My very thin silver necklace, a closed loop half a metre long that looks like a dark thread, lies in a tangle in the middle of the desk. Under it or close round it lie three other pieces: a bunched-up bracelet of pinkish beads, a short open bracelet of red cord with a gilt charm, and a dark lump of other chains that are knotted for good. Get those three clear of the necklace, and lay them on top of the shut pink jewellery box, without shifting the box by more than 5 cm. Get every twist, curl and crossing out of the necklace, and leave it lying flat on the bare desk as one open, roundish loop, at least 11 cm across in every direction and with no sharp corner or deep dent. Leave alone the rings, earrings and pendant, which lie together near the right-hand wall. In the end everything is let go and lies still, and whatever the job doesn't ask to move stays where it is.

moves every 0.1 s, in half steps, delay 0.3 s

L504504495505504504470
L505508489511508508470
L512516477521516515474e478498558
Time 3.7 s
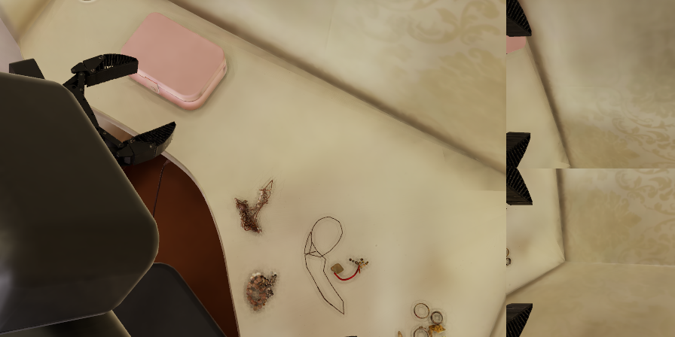C568 R539692266566527570573499432106e436640171 L468692354583527548550499414105e348640284

L518524469530520524488e474498573
L522530459534526527500
L523526458534528527500
L522526459534528527500
L524524460536526526500
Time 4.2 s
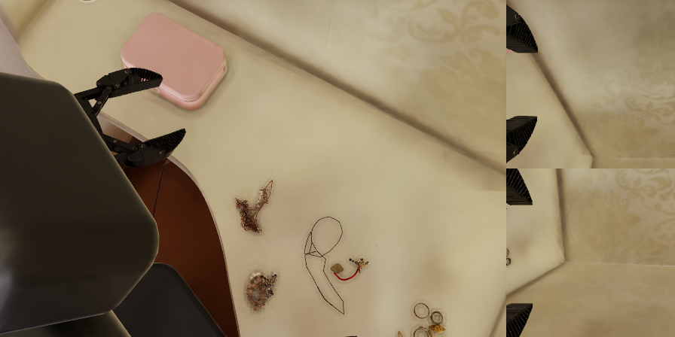C568 R539692266566527570573499432106e436640171 L471697348585531542535527410076e345640293

L525526459537526527500
L526526457534528527500
L525524459530528527500
L524522463526530526500e514532525
L524520473512534528500
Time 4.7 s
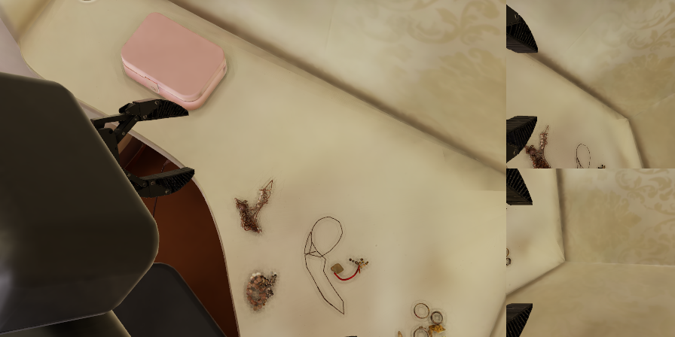C568 R539692266566527570573499432106e436640171 L476705338585542533500561421076e345645304

L525518486498534530500
L528508496493536530500
L529506501490538530500
L528506506489538529500
L531506508489538529500
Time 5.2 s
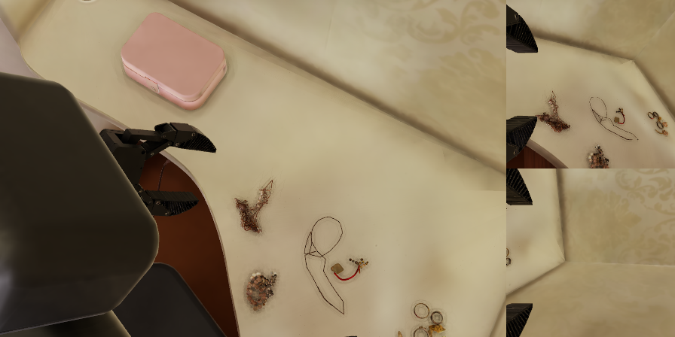C568 R539692266566527570573499432106e436640171 L481712330576564509458560432076e351654317

L531510508490538530500e591560586
L532510506490538530500e603554582
L532510504488536531500
L531510505489538532500
L532510504489538529500
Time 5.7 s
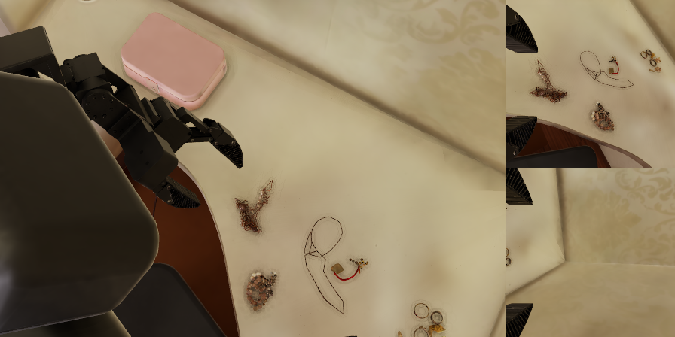C568 R539692266566527570573499432106e436640171 L485717328549583475421531448076e369667338

L532510504489534529500
L525508503492524521500
L519504501496516512500e554486542
L507504500498508506500e522484531
L503502507
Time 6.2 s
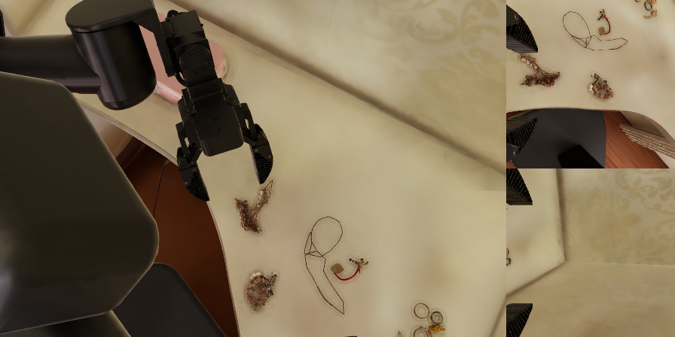C568 R539692266566527570573499432106e436640171 L490720328515588455404503473076e393673353

hold
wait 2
L507516493
L513532485498502499500
L516546477
L514546481500504500500e518500503
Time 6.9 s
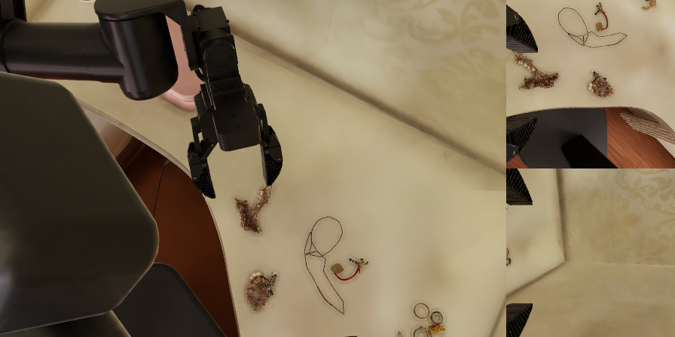C568 R539692266566527570573499432106e436640171 L492722328511588454403500477076e400672357

L510540483e516498509
L507532490
L507526490
L507514493
L505510496
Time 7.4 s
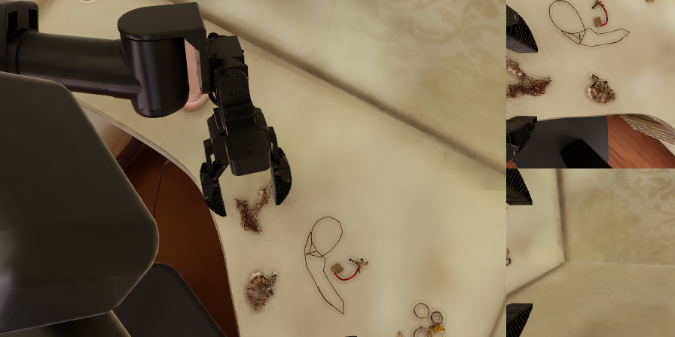C568 R539692266566527570573499432106e436640171 L495732323510588453402500479076e403673356

L504512498
L502514497500502500500
L504516495
L504514495
L502514497
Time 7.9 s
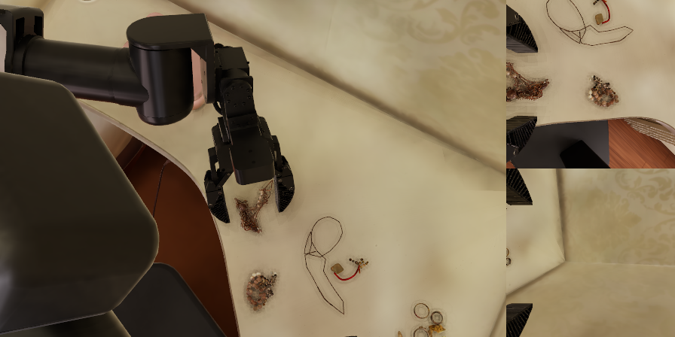C568 R539692266566527570573499432106e436640171 L496736322510588453402500479076e404674355

L502508497
L501504498
hold
hold
hold
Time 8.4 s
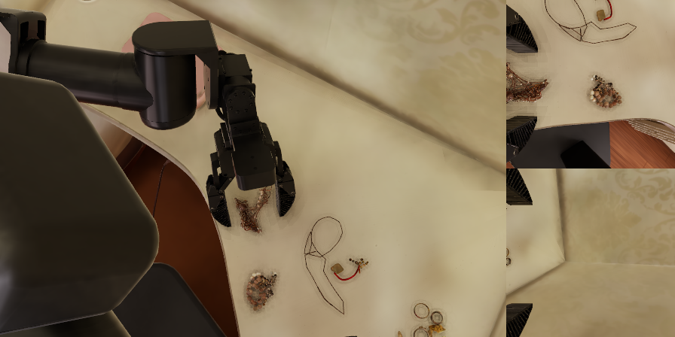C568 R539692266566527570573499432106e436640171 L497738322510588453402500480076e405675355

hold
L501500498498500499460
L500500500498500499460
L500500500500500500460
L498500499500500500474
L498500499500500500481
L498500499500500500480
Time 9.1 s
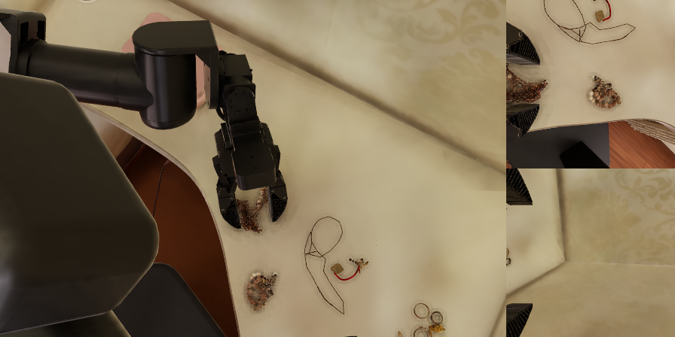C568 R539692266566527570573499432106e436640171 L497738322510588453402501480042e405675355

L499500502500500500481
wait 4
L499486504
L497472508500498500490
L492454529498484499490
L486444547498472499490
L481450568498462499490
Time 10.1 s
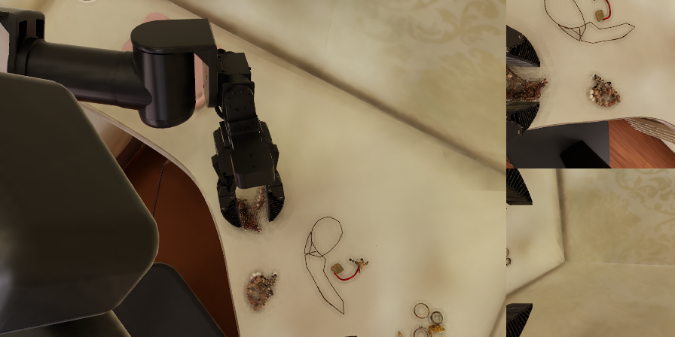C568 R539692266566527570573499432106e436640171 L496736323510588453402500479042e402674355

L480456572497454498490
L475462578497450498490
L475462576497452498490
L471466580497452498490
L469470584497450498490
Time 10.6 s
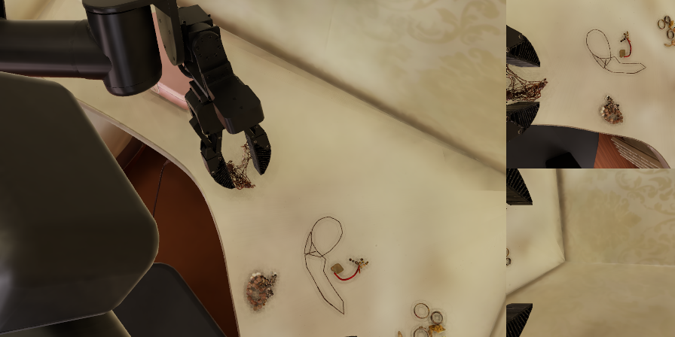C568 R539692266566527570573499432106e436640171 L492724339528586457416501446042e391670356

L459482594498450499490
L453490602497450498490
L448496606497450498490
L447498607498450496490
L453510589500460497490
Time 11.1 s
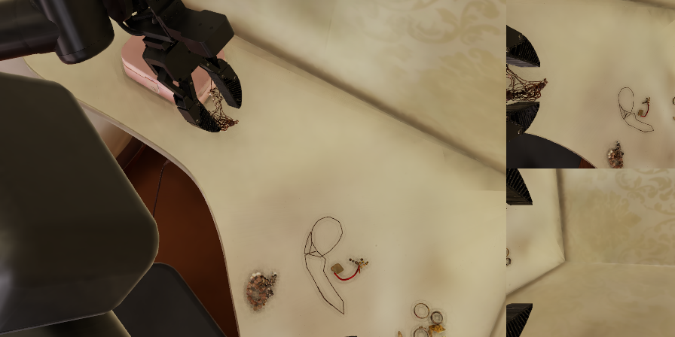C568 R539692266566527570573499432106e436640171 L483718362545584472447500415042e378668350

L460522572498470499490e484500481
L474528543497486500490e490498490
L482530524
L491524509
L494514505
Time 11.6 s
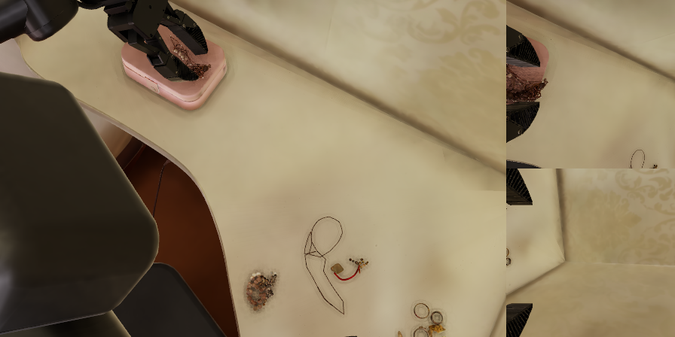C568 R539692266566527570573499432106e436640171 L473721383553583486474500403042e373669343

L499504502
hold
hold
hold
L501500498500500500534
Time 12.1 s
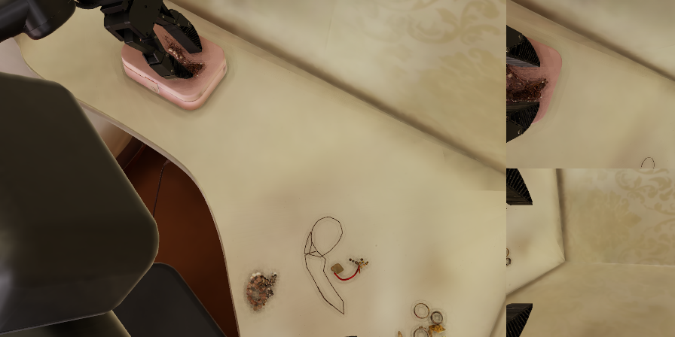C568 R539692266566527570573499432106e436640171 L471724384553584486474500403042e372669342

L500500500500500500534
L497486498500500500528
L492474497501500498511
L497466470504508498500
L503466445506516499500
L517480411508526499500
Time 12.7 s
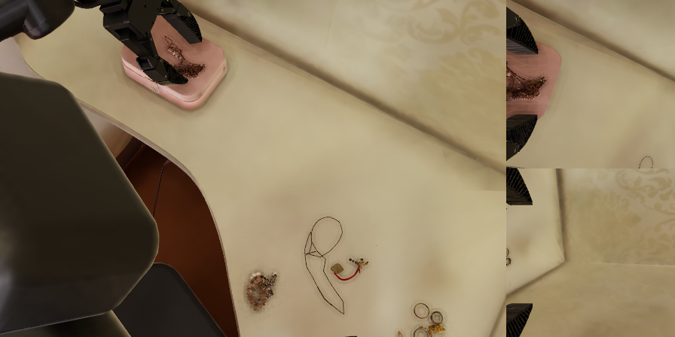C568 R539692266566527570573499432106e436640171 L471721384554583486474500403074e371669342

L528496387510532500500
L534504371510536500500
L534504371510536500500
L536510373508534503500
L539514375505534506500
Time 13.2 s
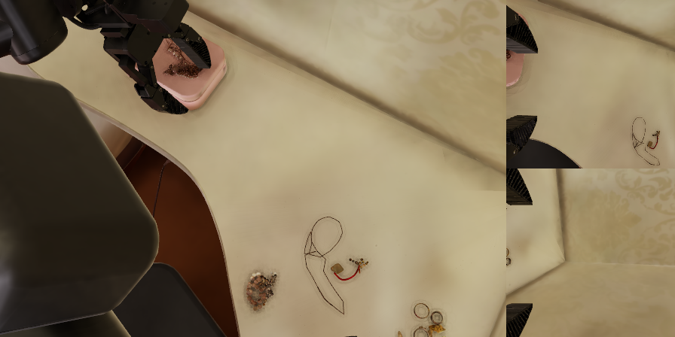C568 R539692266566527570573499432106e436640171 L476717362551584481454509412074e370667342

L541516376505534511500
L542518377503534512500
L545516377503536512500
L544518379502536514500
L543518383503534512500
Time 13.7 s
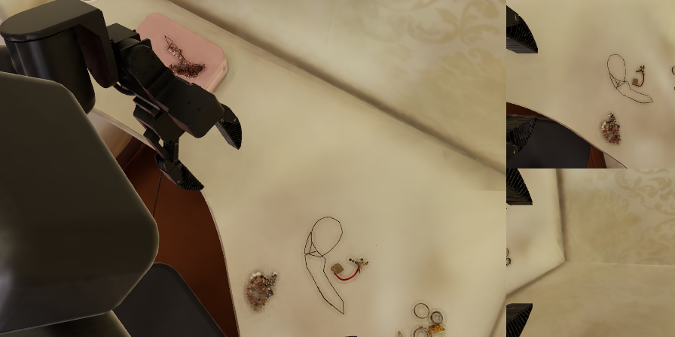C568 R539692266566527570573499432106e436640171 L485721331538589473430508429074e383670349

L540520391506532512500
L528514421505522511500
L521510451503514507500
L511506481502506501500
L504502495
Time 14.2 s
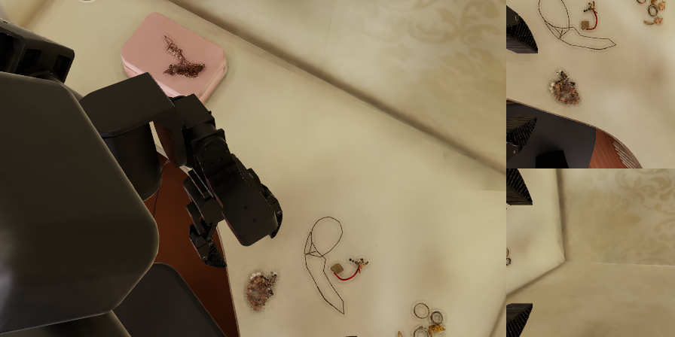C568 R539692266566527570573499432106e436640171 L495726303519593467413501450074e409677352

hold
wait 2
L503510492
L507520483
L509530477
L508532479
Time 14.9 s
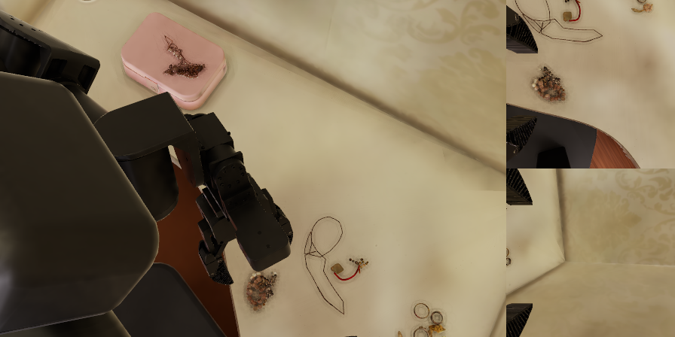C568 R539692266566527570573499432106e436640171 L497727300518593468412501452074e416678351

L506528482
L505522484
L504518488500502503500
L501512491
L504512495e495508484
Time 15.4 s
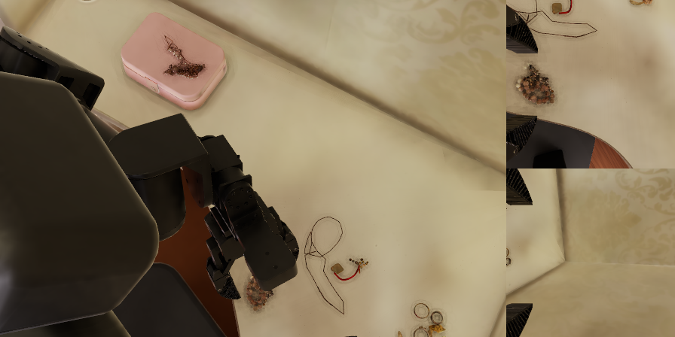C568 R539692266566527570573499432106e436640171 L499733296518593468412501453074e417680346

L502514497e490510483
L499516494
L501514496
L502510497
L501506498
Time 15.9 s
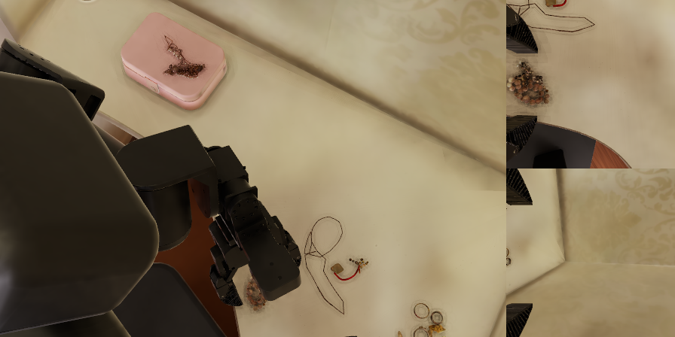C568 R539692266566527570573499432106e436640171 L499737294517593468411500453074e417682344

L500500500
hold
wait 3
L500500500500500500460
L500500500500500500460
L500500500500500500460
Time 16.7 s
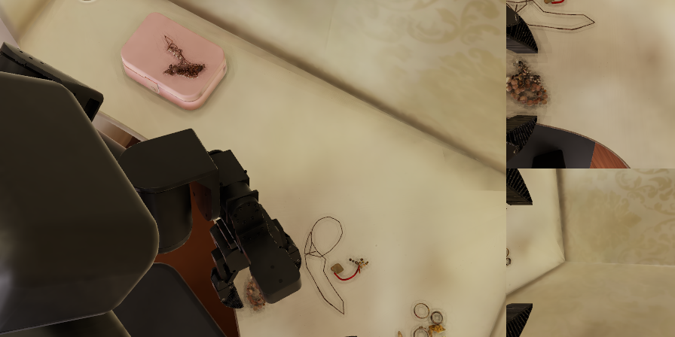C568 R539692266566527570573499432106e436640171 L500738294517593468411500453075e416682343

L499502502500498500460
L500504503500498500463
L499504502500500500476
L499504502502500501478
L499504502502500501478
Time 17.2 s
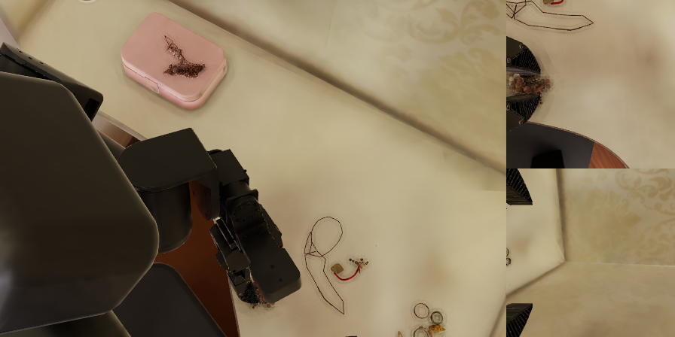C568 R539692266566527570573499432106e436640171 L500738294517593467412500453022e416682343

L497504500500500500478
L499504502
L497504500
L497504500
L497504500
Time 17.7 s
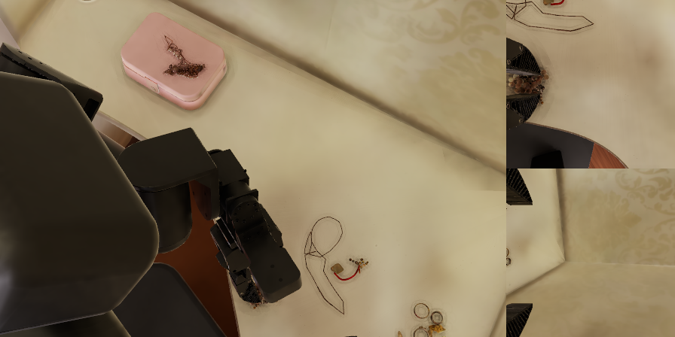C568 R539692266566527570573499432106e436640171 L500738294518593467412500453022e416682343

L497504500
L497504500
L497504500
L497504500
L498494503
L498484503
L502458511
L503442517
L507432535
L506432546
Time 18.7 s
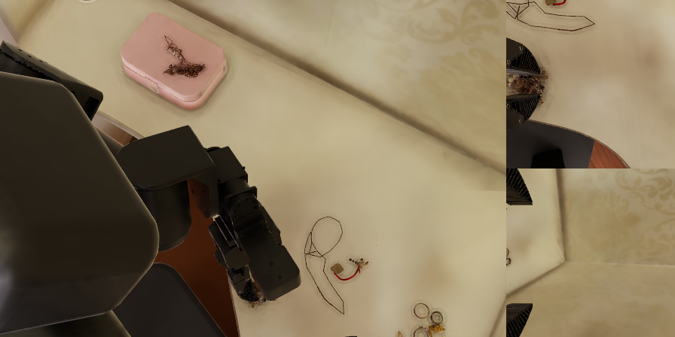C568 R539692266566527570573499432106e436640171 L499734295516593467412499453022e417681345

L510446544
L508462533
L504482515
L503492507e507492510
Le507494507
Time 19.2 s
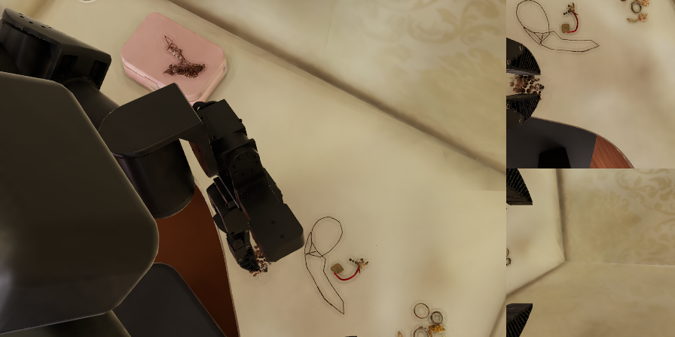C568 R539692266566527570573499432106e436640171 L499721303517593467412500453022e420677352

hold
hold
hold
hold
hold
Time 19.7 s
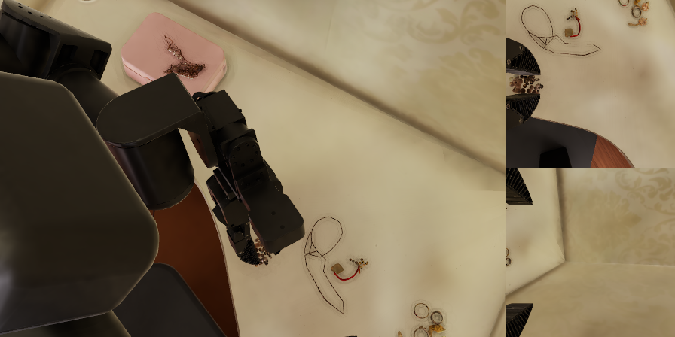C568 R539692266566527570573499432106e436640171 L500720304517593468412500453022e420675354

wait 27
L494498515500494500490
L486494532501490498490
L473488564501478496490
L463482589499468494490
L453480602499464494490
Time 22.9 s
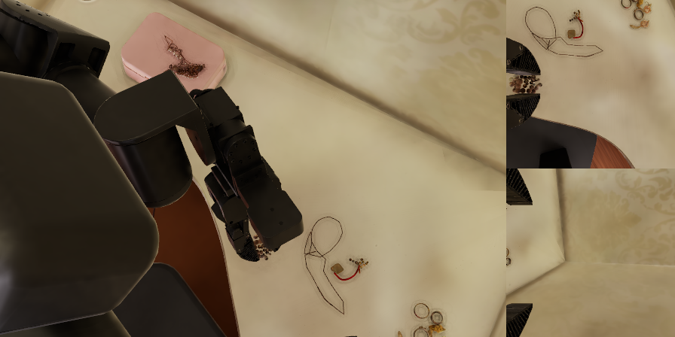C568 R539692266566527570573499432106e436640171 L498719307519593469413501450022e416674355

L452478606499464494490
L451478608499464494490
L452478611500464493490
L448482608501464496490
L446484609501462498490
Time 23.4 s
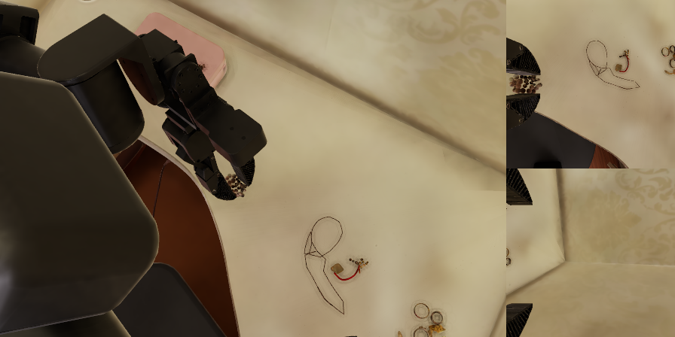C568 R539692266566527570573499432106e436640171 L488714333532592476432505427022e395670357

L441490608500464503490
L435496606498464506490e454492471
L432500604499464509490e465490480
L432500604500464510490
L430500603499466512490
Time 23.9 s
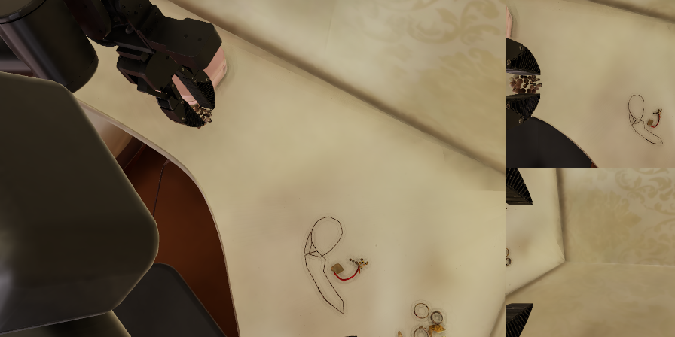C568 R539692266566527570573499432106e436640171 L474710360538592487459505409022e378666352

L430500603497466510490
L439510591499470509490
L446518582500474507490
L464536553499484504490
L478550531499492502490
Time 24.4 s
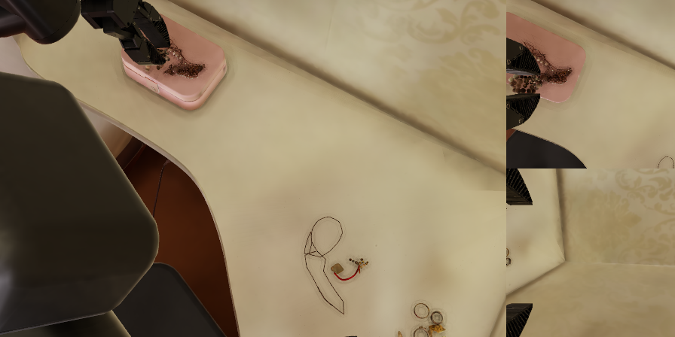C568 R539692266566527570573499432106e436640171 L458711385533595497487501401022e372664350

L486550512
L489544509
L494528505
L489526502
L487522501
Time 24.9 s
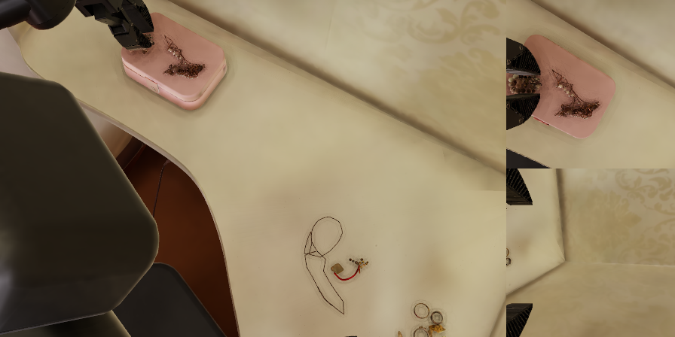C568 R539692266566527570573499432106e436640171 L453719393532595499493501400022e372666347

L487520498
L487518498498498506490
L487518498
L487518498
L487518498
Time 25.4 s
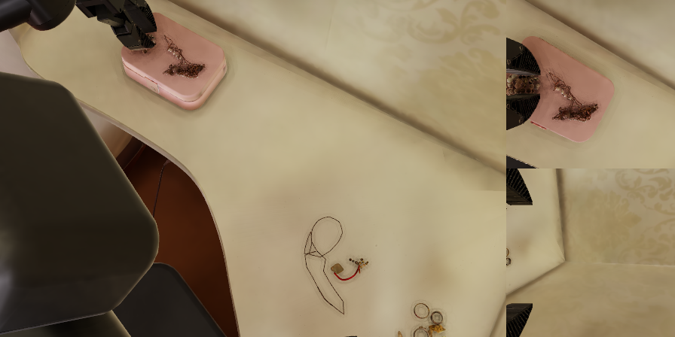C568 R539692266566527570573499432106e436640171 L454720394532595499493502400022e372667346

L487518498
L488518496
L488516496
L488516496
L488516496
L488516496
L488516496
L488516496
L488516496
L491514496498496503520
L496512495498496503520
L500494493499500502517
L505470496501504498507
L519462484504516495500
